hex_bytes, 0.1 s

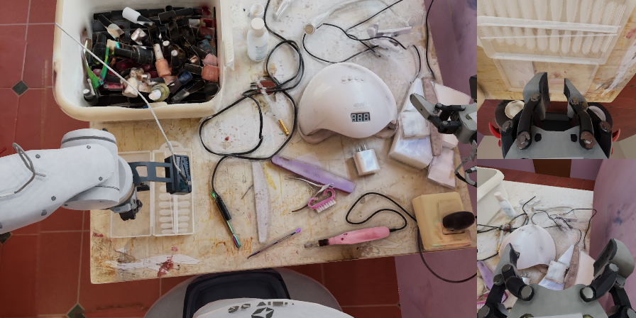R 348 663 316, -32 29 90, 94 1 33, 126. L -195 814 143, 4 100 1, 14 1 -99, 22. Camera 853, 0 96 26, 100 0 0

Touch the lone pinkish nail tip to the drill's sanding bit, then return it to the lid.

8008008008008008000007E07F3811800800800DDF
